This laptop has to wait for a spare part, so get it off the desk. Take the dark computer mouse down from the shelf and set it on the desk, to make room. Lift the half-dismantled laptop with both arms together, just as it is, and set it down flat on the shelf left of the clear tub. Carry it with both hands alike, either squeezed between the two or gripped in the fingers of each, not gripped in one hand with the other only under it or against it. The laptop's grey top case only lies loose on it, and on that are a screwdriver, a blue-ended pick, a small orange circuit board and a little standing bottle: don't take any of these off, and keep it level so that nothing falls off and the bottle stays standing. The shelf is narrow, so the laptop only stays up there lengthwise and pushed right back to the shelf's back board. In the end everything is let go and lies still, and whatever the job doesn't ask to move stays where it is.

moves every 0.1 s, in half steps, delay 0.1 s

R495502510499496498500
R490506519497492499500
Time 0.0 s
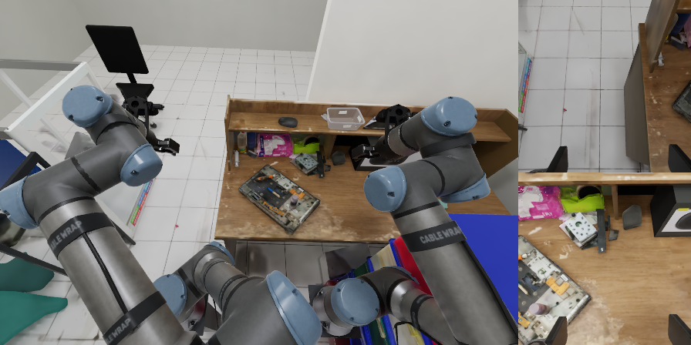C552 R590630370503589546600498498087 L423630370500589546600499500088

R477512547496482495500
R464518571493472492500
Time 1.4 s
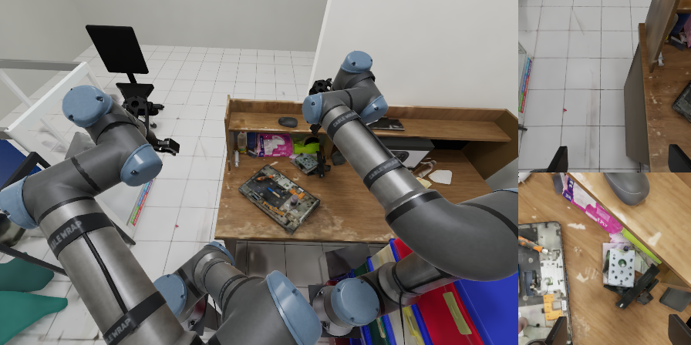C552 R562645426496597525571485569086 L423630370500589546600499500088

R405558688480426480500
R406556685480428480500
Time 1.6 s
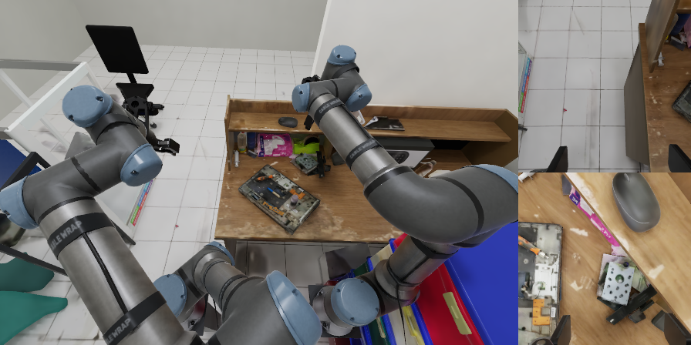C552 R555649440497598519556486582082 L423630370500589546600499500088

R413552666481434483500
R424546649484442485500
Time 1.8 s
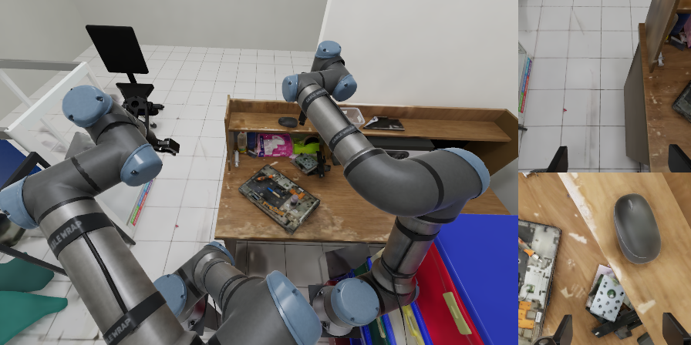C552 R550651449498599516546487588078 L423630370500589546600499500088

R442538615487454488500
R455530587490466491500
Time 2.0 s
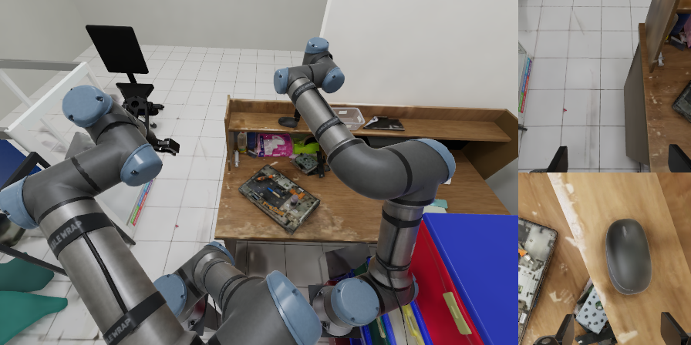C552 R546654458500599512534489594077 L423630370500589546600499500088

R471520555494478494500
R482512532496486495500
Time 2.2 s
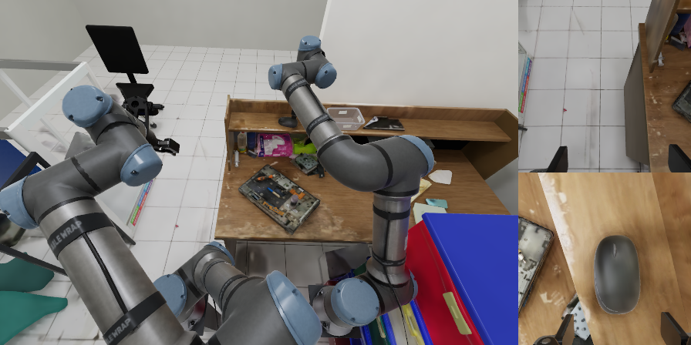C552 R543656464501600510526490596077 L423630370500589546600499500088

R491506516499492496500
R495504508
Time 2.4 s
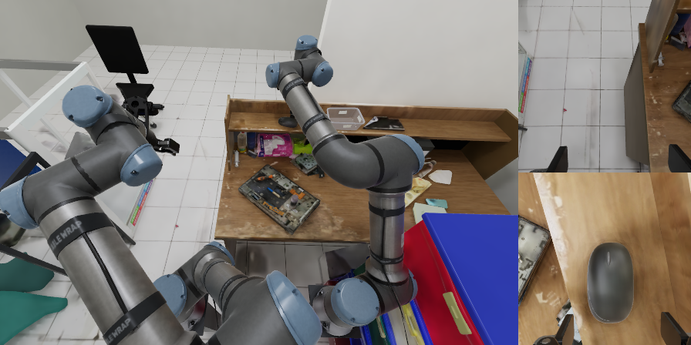C552 R541657466502600509523491597077 L423630370500589546600499500088

R498502505
hold
